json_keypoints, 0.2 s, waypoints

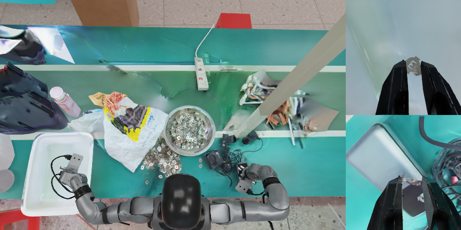R 153 -303 68, -1 2 -100, 51 86 1, 20. L 138 518 72, 22 36 -91, -22 -89 -40, 16. Camera 26 46 1149, 37 0 -93, 4 -100 2
{"right": {"points": [153.8, -305.2, 188.2, 142.6, -319.9, 67.9, 163.1, -285.4, 68.5]}, "left": {"points": [111.6, 475.4, 181.0, 134.3, 502.2, 64.8, 142.3, 534.0, 79.3]}}

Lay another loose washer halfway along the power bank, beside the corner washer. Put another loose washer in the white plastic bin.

{"right": {"points": [155.4, -308.0, 189.2, 149.4, -316.3, 69.2, 159.8, -299.3, 69.2]}, "left": {"points": [97.9, 485.9, 141.1, 125.6, 526.1, 31.0, 128.2, 543.8, 39.9]}}
